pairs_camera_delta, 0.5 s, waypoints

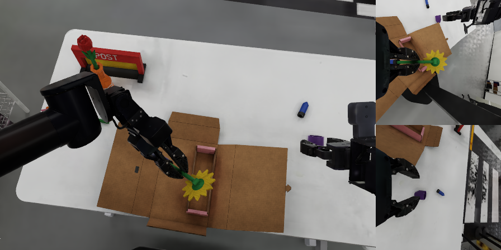R 350 51 867, -12 -14 98, 99 -6 11, 61. L -19 113 792, 53 68 50, -67 70 -25, 10. Camera 926, 0 -37 -93

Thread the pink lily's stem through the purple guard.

R: position x=+24 y=+6 z=+28 rotation rx=-1.0 ry=+8.0 rz=+6.7 grip=+1 | L: position x=-3 y=+6 z=+19 rotation rx=+11.3 ry=+3.5 rz=+14.2 grip=-10
